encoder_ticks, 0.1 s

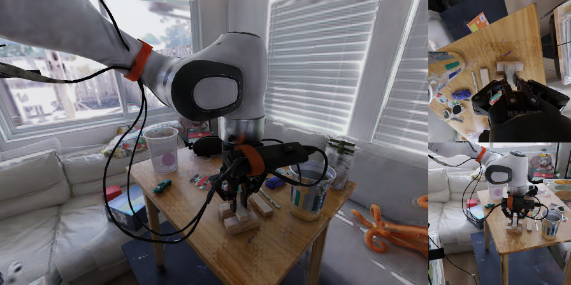R joints -18 -5 0 -126 0 122 -81, 491 -159 48, 1 0 -100, -90 43 -1, 23. Camera 203 -382 355, 64 67 -38, 71 -70 -3
1840,1990,2053,611,2047,3436,1122,23

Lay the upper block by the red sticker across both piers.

1843,1986,2051,606,2048,3436,1121,0
